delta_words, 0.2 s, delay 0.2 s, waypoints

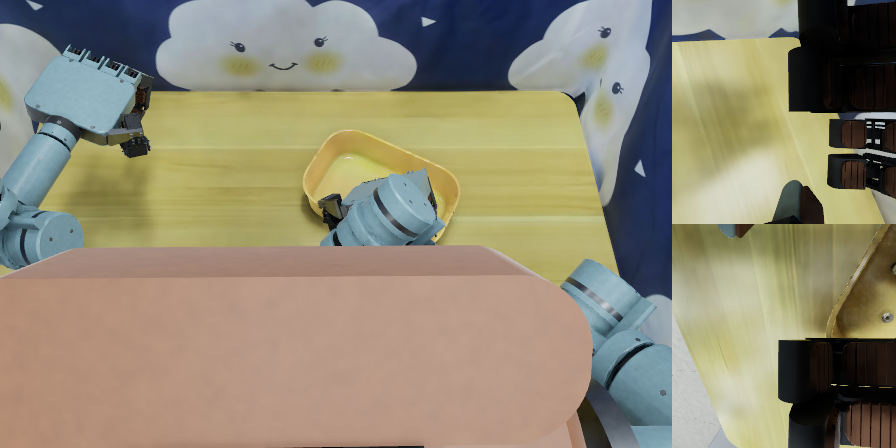R 85 776 343, 18 75 -64, -63 -41 -66, 142, tips -77 -43 123, -124 -202 93, -99 -215 89, -14 -82 62, 5 -92 52. L -292 679 497, -15 99 2, -10 -4 99, 20, tips -72 82 101, -70 109 105, -48 122 106, -12 82 60, 8 91 52. Camera 846, 1 90 44, 100 -1 0

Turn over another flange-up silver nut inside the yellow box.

R left 3 down 3 away 1 tipaway 0 open 3t500500500i500501501m500501501r500500499l500500501 L right 1 near 1 tipaway 0 open 2t500501499i500499499m500499500r500501501l500500501
